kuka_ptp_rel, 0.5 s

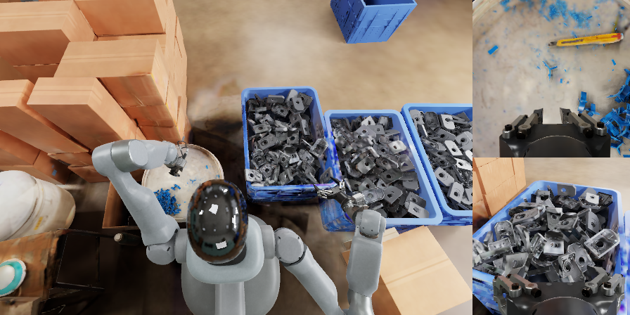R joints -132 51 112 122 52 -35 -51, 305 -459 547, 76 30 -58, 37 -93 1, 97. L joints 96 75 -26 -114 -57 -5 27, 390 285 407, 4 2 -100, -94 35 -3, 26. Camera -47 -39 1570, 42 0 -91, 1 -100 0

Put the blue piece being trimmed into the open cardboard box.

L: PTP_REL {A1 2.13, A2 2.53, A3 -3.47, A4 -0.85, A5 -0.68, A6 0.30, A7 -0.64}
L: GRIP(27.1)
